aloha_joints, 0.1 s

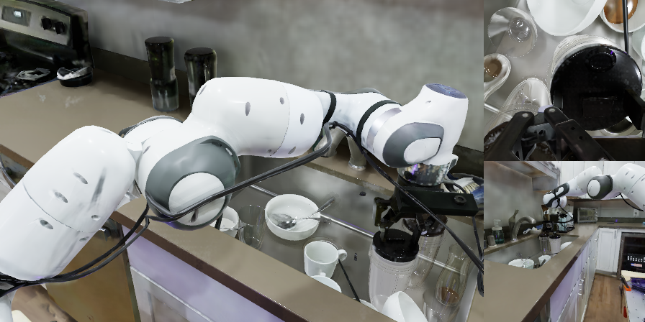R joints -23 49 -10 -57 9 106 -63, 675 -367 26, -1 2 -100, -54 84 3, 64. Camera -41 -471 623, 68 50 -53, 60 -80 0
[-0.402, 0.863, -0.177, -1.002, 0.154, 1.854, -1.102, 0.73]

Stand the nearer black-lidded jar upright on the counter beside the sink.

[-0.397, 0.844, -0.177, -1.043, 0.152, 1.875, -1.102, 0.27]
